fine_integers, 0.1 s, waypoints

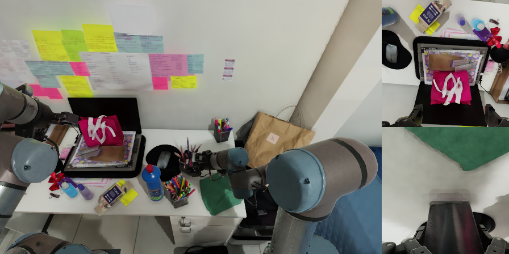R 424 1 73, 35 57 -74, -85 52 0, 77. L 377 453 434, 50 1 -87, -4 100 -1, 88. Camera -97 45 947, 66 -4 -75, -4 -100 2
42353,79,7274,-12044,21443,4645,7672,37668,45287,43369,-512,26167,9,8752

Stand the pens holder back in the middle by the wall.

46254,-739,8710,-8460,22661,3365,3683,37668,45287,43373,-511,26166,9,8760
